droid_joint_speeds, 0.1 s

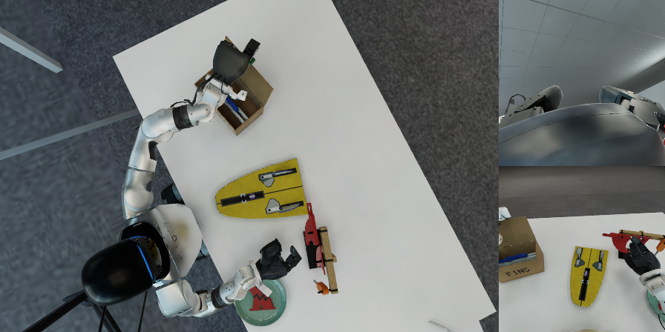R joints 6 -31 -2 -32 79 18 -36, 311 -152 214, 50 52 69, 85 -44 -29, 40, tips -25 57 123, -25 111 123, -53 48 55. L joints -63 64 -54 26 15 44 7, 428 368 258, 60 19 -78, 74 23 63, 48, tips 28 52 122, 31 116 119, 58 47 55. Camera 298 64 1049, 2 4 -100, 92 -40 0

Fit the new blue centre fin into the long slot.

[0.00, 0.00, 0.00, 0.00, 0.00, 0.00, 0.00, 0.60, 0.000, 0.000, 0.000, 0.000, 0.000, 0.000, 0.000, 0.000, 0.000, 0.00, -0.01, 0.00, 0.03, 0.00, -0.02, -0.03, 0.41, 0.000, 0.000, 0.000, 0.000, 0.000, 0.000, 0.000, 0.000, 0.000]
